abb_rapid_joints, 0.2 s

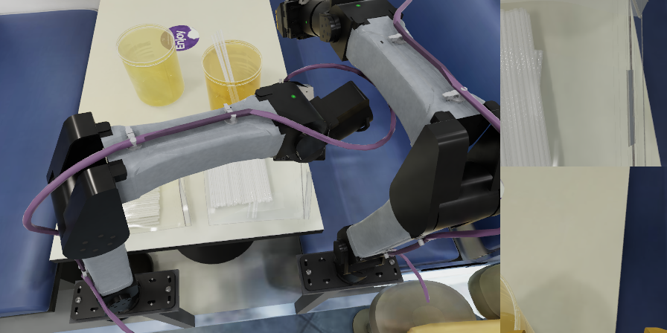R joints 7 84 77 -23 -2 -1, 445 -167 290, 85 14 -51, 17 -99 0, 39. L joints -70 105 92 -58 -30 -57, 220 -127 179, 57 -10 -81, -14 -99 2, 23. Camera -122 -9 696, 49 -6 -87, -12 -99 0
T_ROB_R: MoveAbsJ [7.3,84.4,77.1,-23.4,-2.0,-1.3], vmax, fine, tool0;
T_ROB_R: g_MoveTo 39.4;
T_ROB_L: MoveAbsJ [-69.6,104.9,92.5,-58.3,-30.3,-57.0], vmax, fine, tool0;
T_ROB_L: g_MoveTo 23.3;

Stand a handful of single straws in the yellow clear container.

T_ROB_R: g_MoveTo 40.4;
T_ROB_L: MoveAbsJ [-69.9,105.5,92.4,-59.9,-31.1,-57.7], vmax, fine, tool0;
T_ROB_L: g_MoveTo 24.0;
